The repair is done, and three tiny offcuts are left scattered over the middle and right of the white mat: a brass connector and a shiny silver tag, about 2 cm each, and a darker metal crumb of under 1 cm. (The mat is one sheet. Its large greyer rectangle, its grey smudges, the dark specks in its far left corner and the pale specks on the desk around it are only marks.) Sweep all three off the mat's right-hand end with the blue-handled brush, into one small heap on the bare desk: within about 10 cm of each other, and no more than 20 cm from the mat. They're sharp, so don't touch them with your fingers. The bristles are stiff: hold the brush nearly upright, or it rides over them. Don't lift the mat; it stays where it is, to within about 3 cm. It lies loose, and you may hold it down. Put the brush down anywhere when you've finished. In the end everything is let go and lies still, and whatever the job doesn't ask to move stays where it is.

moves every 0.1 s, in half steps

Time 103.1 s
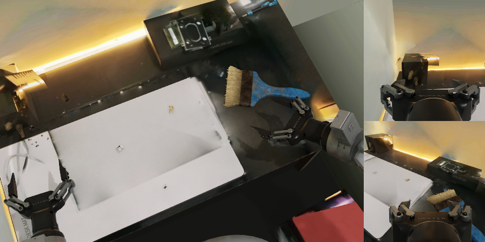C569 R550753353431554548554495584082e646713238 L423749321469525592595500532102e482747171

R554508538491480484494
R550502543494486487500
R550502543495486485493e531434572
R555508540491480484493e531418587
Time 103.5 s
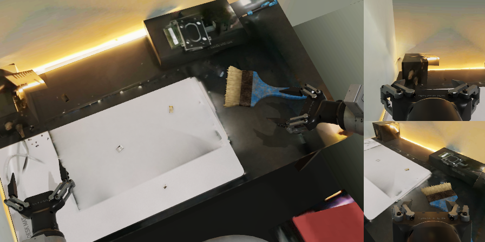C569 R559754359430563535541496591074e652701252 L423749321469525592595500532102e482747171

R550506538495484485495
R550508538495486485493
R553510535491480484494
R549502540494486487500
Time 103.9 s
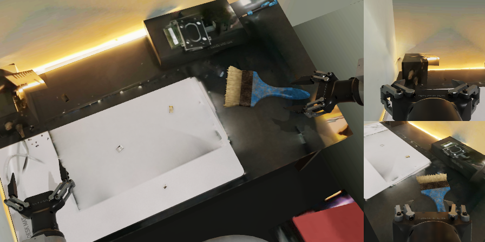C569 R569755366434571522529497596066e655689267 L423749321469525592595500532102e482747171

R544502536494488487493
R537506527493486489494
R537502533496488488500
R530500528497492490500
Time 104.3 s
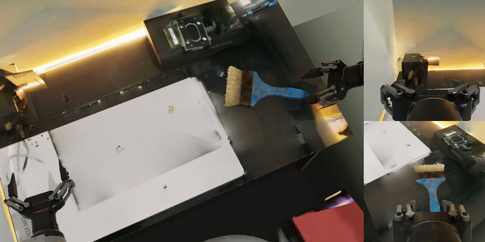C569 R577757370438578513519499598060e653684276 L423749321469525592595500532102e482747171

R516494521
R511496517499496497500
R513502511497494497500
R510498514499496497500
